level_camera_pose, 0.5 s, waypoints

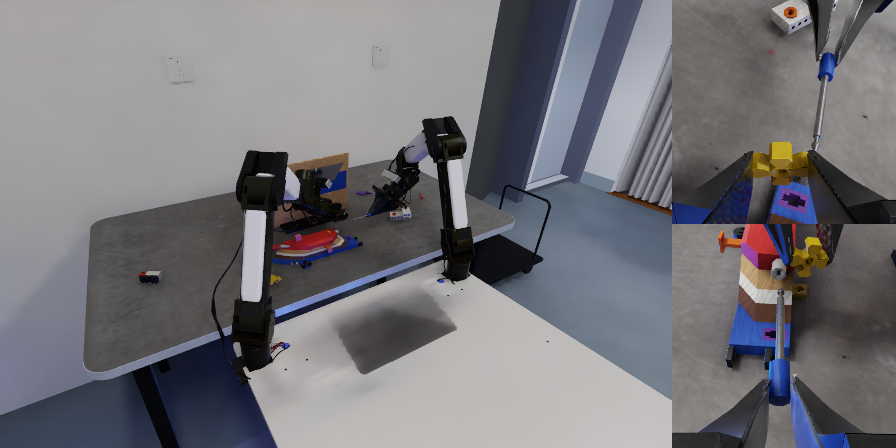R 121 583 1103, -73 51 -45, -52 0 85, 10. L 16 574 1060, 68 56 48, 68 -22 -70, 27. Camera 666, 0 49 87, 100 0 0
R530646526427551455448500585010 L504644515568556548568478430027

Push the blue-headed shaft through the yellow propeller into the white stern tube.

R530645525426550454448501585000 L506643512575550544552498414000
